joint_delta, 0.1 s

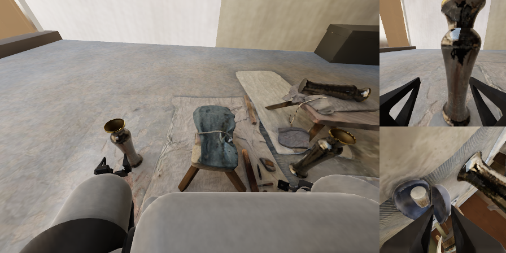R joints 36 64 -3 -111 -39 55 -14, 295 -525 48, 35 -67 -65, 75 -22 62, 31. L joints 37 14 25 -95 24 -39 -19, 402 414 169, 96 22 18, 23 -97 0, 90. Torso joints 19. Base. Camera 64 60 731, 70 0 -71, 0 -100 1

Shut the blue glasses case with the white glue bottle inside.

R491524471480490533456501 L500500500500500500500501 B500500500
